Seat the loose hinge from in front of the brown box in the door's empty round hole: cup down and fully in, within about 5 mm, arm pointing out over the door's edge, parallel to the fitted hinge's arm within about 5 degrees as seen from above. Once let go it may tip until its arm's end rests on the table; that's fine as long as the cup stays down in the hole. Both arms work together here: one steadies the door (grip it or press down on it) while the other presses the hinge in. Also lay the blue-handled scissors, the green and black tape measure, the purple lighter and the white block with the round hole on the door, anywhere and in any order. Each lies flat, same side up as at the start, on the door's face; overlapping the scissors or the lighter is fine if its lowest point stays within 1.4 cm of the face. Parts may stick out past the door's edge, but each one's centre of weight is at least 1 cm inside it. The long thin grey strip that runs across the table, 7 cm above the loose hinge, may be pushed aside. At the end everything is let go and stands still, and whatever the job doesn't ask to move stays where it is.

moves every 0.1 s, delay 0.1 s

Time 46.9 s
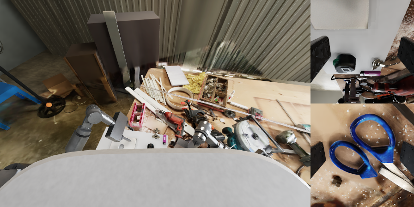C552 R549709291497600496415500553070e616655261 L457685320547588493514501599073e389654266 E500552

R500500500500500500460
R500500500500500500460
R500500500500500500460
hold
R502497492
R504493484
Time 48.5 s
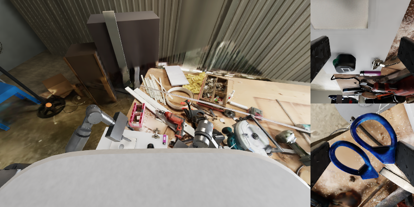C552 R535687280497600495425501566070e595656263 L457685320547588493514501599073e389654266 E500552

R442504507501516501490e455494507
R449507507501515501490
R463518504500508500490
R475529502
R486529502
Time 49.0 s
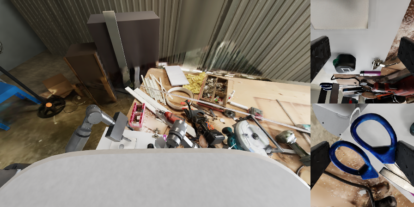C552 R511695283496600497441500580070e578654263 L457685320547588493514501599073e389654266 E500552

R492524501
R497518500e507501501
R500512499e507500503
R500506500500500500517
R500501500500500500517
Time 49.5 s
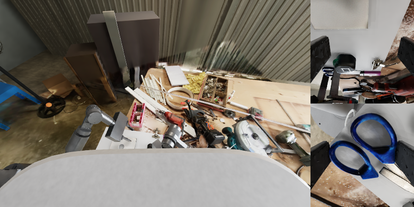C552 R509704283496600497440500580081e579655262 L457685320547588493514501599073e389654266 E500552

R500500500500500500511
hold
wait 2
R500491500
R500482500
R500469502
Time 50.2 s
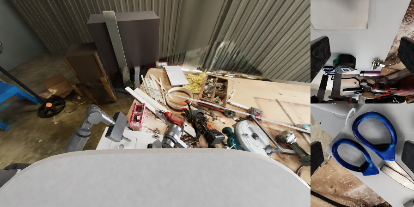C552 R510699284497600497440501580087e577653266 L457685320547588493514501599073e389654266 E500552

R500459504
R501455512
R502454519e487482536
R502463521e493482536
R502472521
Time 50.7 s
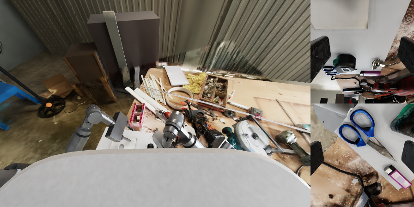C552 R510677292496600497440500580087e571647276 L457685320547588493514501599073e389654266 E500552

R502482515
R501489509
R501495505
Re503497507
Re503498506
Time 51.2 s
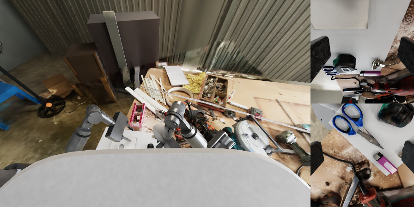C552 R510673294496600497440500580087e570644282 L457685320547588493514501599073e389654266 E500552

hold
hold
hold
hold
hold
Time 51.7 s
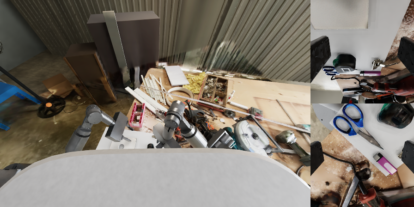C552 R511673295496600497440500580087e570643283 L457685320547588493514501599073e389654266 E500552

hold
hold
hold
hold
hold
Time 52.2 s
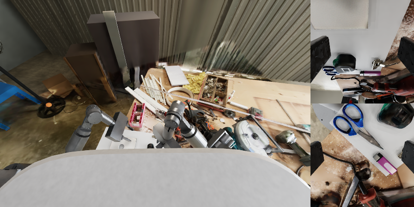C552 R511673295496600497440500580087e570643283 L457685320547588493514501599073e389654266 E500552

hold
hold
hold
hold
hold
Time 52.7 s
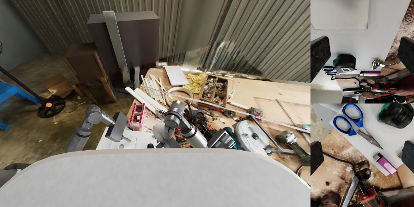C552 R511673295496600497440500580087e570643283 L457685320547588493514501599073e389654266 E500552

done
